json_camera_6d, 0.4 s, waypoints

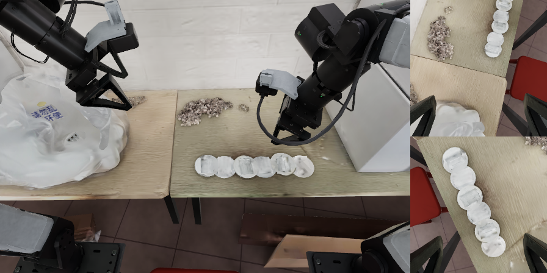R 164 -26 506, -32 49 81, 37 -72 58, 89. L -157 -95 446, 53 41 74, 28 74 -61, 97. Camera 552, -2 -62 -78
{"right": {"position": [0.164, -0.026, 0.506], "rotation": [-0.873, -0.486, -0.045, 0.372, -0.722, 0.584], "gripper": 0.089}, "left": {"position": [-0.157, -0.095, 0.446], "rotation": [0.801, -0.530, -0.279, 0.276, 0.740, -0.613], "gripper": 0.097}}

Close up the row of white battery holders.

{"done": true}
